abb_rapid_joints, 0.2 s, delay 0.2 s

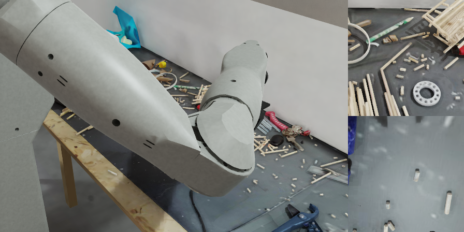R joints -39 -42 55 91 35 -31 87, 568 -210 98, 0 -1 -100, 99 11 0, 23. L joints -31 4 2 -126 5 26 0, 450 233 163, 94 -2 -34, -2 -100 1, 89. Camera -136 -877 703, 51 70 -49, 81 -59 0
T_ROB_R: MoveAbsJ [-39.0,-41.7,55.0,91.1,34.9,-31.4,86.6], vmax, fine, tool0;
T_ROB_R: g_MoveTo 23.2;
T_ROB_L: MoveAbsJ [-30.9,3.5,2.1,-126.3,4.8,25.7,-0.2], vmax, fine, tool0;
T_ROB_L: g_MoveTo 89.5;

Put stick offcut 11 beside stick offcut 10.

T_ROB_R: MoveAbsJ [-42.8,-40.7,57.7,83.1,30.8,-27.5,82.8], vmax, fine, tool0;
T_ROB_R: g_MoveTo 24.1;
T_ROB_L: MoveAbsJ [-30.9,3.6,2.3,-126.5,4.9,26.0,-0.1], vmax, fine, tool0;
T_ROB_L: g_MoveTo 89.4;
